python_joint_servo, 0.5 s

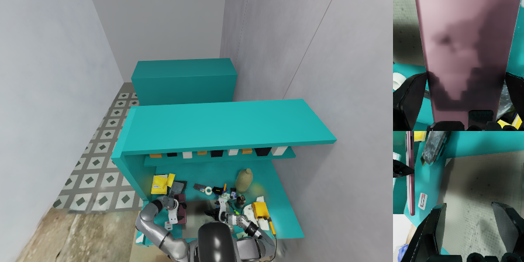R joints -14 -41 33 -19 93 34 -17, 220 -20 80, 41 70 -58, 24 -70 -67, 47. L joints -98 73 -120 -3 39 -35 -15, 251 157 88, 13 -24 -96, 5 97 -23, 79. Camera -60 63 1131, 67 -4 -74, -6 -100 -1
right.servo_j([-0.239, -0.724, 0.582, -0.323, 1.618, 0.587, -0.302])
right.gripper.move(0.047)
left.servo_j([-1.712, 1.280, -2.094, -0.054, 0.680, -0.613, -0.269])
left.gripper.move(0.079)

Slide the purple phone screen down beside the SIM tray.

right.servo_j([-0.217, -0.725, 0.586, -0.423, 1.567, 0.555, -0.583])
right.gripper.move(0.048)
left.servo_j([-1.688, 1.312, -2.135, 0.001, 0.741, -0.672, -0.220])
left.gripper.move(0.060)
